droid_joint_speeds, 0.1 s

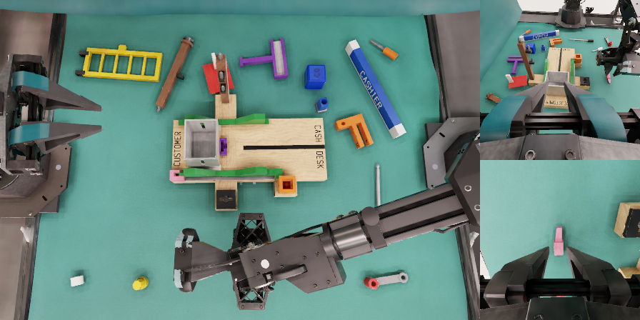R joints 20 33 -8 1 63 20, -177 -4 33, -2 3 -100, 100 -1 -2, 22. L joints 6 -64 65 -5 21 5, 24 216 248, 8 -93 -36, -100 -9 0, 22. Camera -130 10 673, 22 0 -98, 0 -100 0

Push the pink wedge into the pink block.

[0.00, -0.01, 0.02, 0.00, -0.03, 0.00, 0.66, 0.00, 0.00, 0.00, 0.00, 0.00, 0.00, 0.65]
